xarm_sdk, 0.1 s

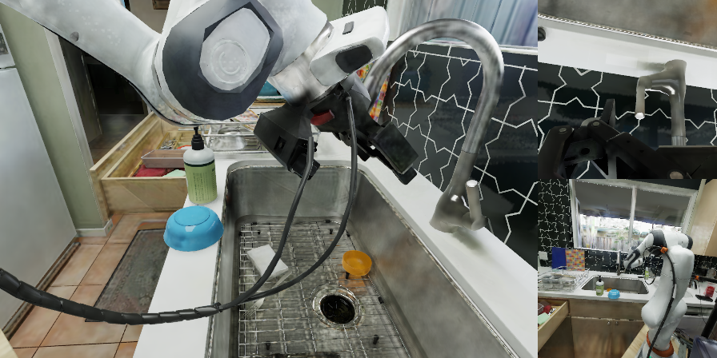R 557 -396 193, 52 -47 -72, 61 79 -7, 89. Camera 147 -477 369, 72 51 -46, 59 -81 2
arm.set_servo_cartesian([556.9, -396.1, 192.7, -174.4, 43.7, 146.0])
arm.set_gripper_position(850)

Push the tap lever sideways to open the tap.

arm.set_servo_cartesian([580.2, -436.9, 198.1, -176.1, 47.9, 141.5])
